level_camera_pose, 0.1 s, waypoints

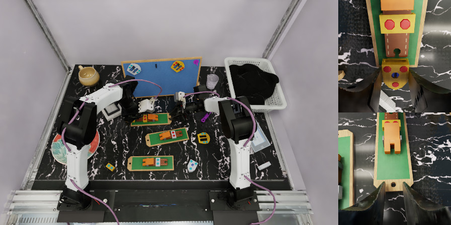R 30 860 527, -95 32 -5, -6 -1 100, 25. L -174 861 513, 26 97 2, 6 1 -100, 38. Camera 889, 2 84 54, 100 -2 0
R507715382405532495494499600025 L457715378526597502506501400038

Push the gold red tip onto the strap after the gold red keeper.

R508720381406533493494503600024 L457715377527596502507501400026
